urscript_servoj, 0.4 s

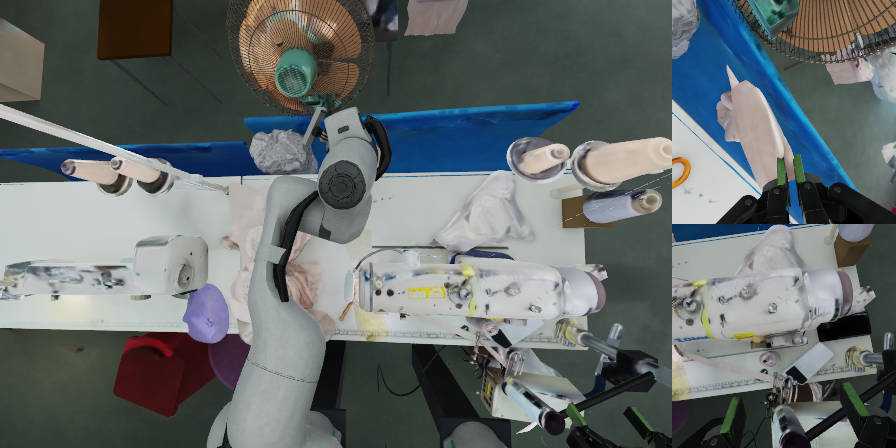R joints -4 -63 -7 -160 -4 125 -5, 348 -308 385, 47 -2 -88, -1 -100 1, 87. L joints 0 52 -18 -60 20 142 -81, 884 82 226, 52 -10 -85, 75 -43 50, 9. Camera 635 86 902, 5 10 -99, 0 -100 -10
servoj([-0.0623, -1.1020, -0.1143, -2.7993, -0.0668, 2.1900, -0.0853]) # right
rq_move(1) # right
servoj([-0.0015, 0.9084, -0.3100, -1.0519, 0.3464, 2.4721, -1.4187]) # left
rq_move(228) # left

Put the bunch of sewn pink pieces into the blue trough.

servoj([-0.0185, 1.0098, -0.2902, -1.0186, 0.3599, 2.5183, -1.4246]) # left
rq_move(255) # left
